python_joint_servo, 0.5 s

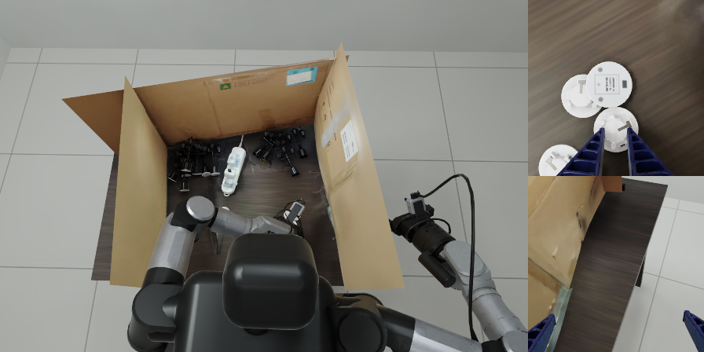R joints 67 -87 -36 -119 19 -14 7, 331 -413 231, 74 32 -59, 37 -93 -4, 103. L joints -74 13 -97 -92 31 65 2, 304 -104 20, 41 -24 -88, -50 -87 0, 21. Camera 40 -24 1305, 34 2 -94, 2 -100 -1
right.servo_j([1.174, -1.515, -0.634, -2.071, 0.337, -0.251, 0.121])
right.gripper.move(0.103)
left.servo_j([-1.293, 0.229, -1.695, -1.607, 0.548, 1.137, 0.040])
left.gripper.move(0.021)

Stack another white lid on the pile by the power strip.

left.servo_j([-1.270, 0.278, -1.567, -1.749, 0.575, 1.443, -0.211])
left.gripper.move(0.009)
